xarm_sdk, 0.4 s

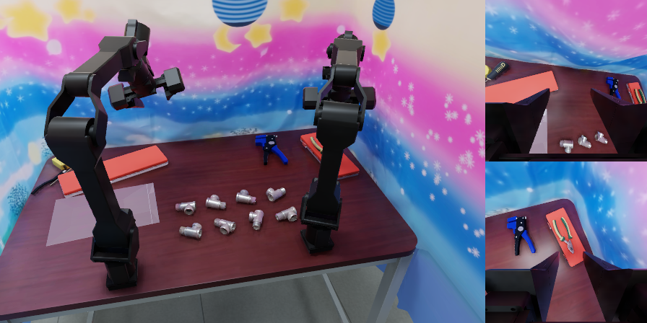R 278 -377 201, 42 -23 -88, -36 -93 7, 37. L 368 118 250, 60 -19 -77, -3 -97 22, 66. Camera -549 80 676, 80 -18 -58, -22 -98 0
right.set_servo_cartesian([277.9, -377.2, 201.4, 175.2, -28.2, -18.6])
right.set_gripper_position(369)
left.set_servo_cartesian([368.4, 118.5, 250.4, 164.0, -36.4, 8.1])
left.set_gripper_position(649)

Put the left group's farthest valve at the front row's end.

right.set_servo_cartesian([277.9, -377.1, 201.3, 175.2, -28.2, -18.6])
right.set_gripper_position(379)
left.set_servo_cartesian([358.2, 212.4, 290.2, 175.6, -49.2, 2.6])
left.set_gripper_position(668)
